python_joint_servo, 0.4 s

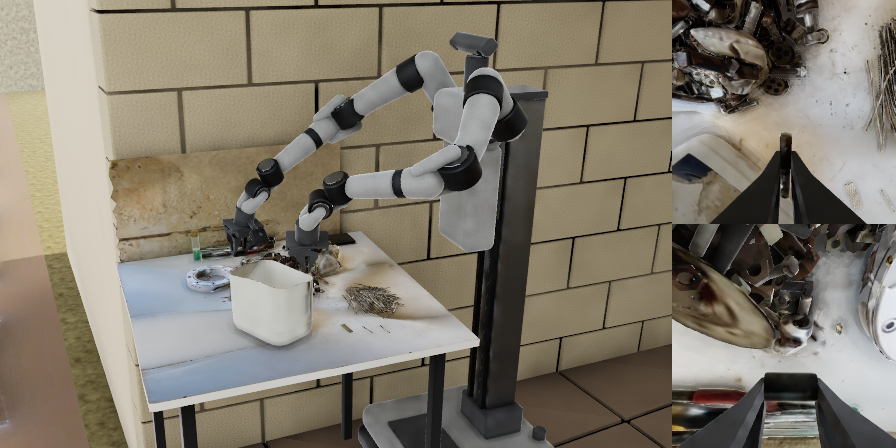R joints -52 29 -64 -55 -28 5 -55, 553 -284 44, 16 -14 -98, 95 27 11, 33. L joints -50 37 -62 -96 -10 25 -67, 462 51 112, -5 -24 -97, -95 32 -3, 7. Camera 986 1619 832, -34 -88 -34, -93 36 0
right.servo_j([-0.916, 0.514, -1.115, -0.955, -0.495, 0.084, -0.966])
right.gripper.move(0.033)
left.servo_j([-0.871, 0.638, -1.075, -1.676, -0.177, 0.436, -1.175])
left.gripper.move(0.007)

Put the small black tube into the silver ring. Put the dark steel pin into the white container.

right.servo_j([-0.915, 0.466, -1.072, -0.923, -0.490, 0.121, -0.953])
right.gripper.move(0.000)
left.servo_j([-0.918, 0.670, -0.981, -1.697, -0.064, 0.556, -1.197])
left.gripper.move(0.000)
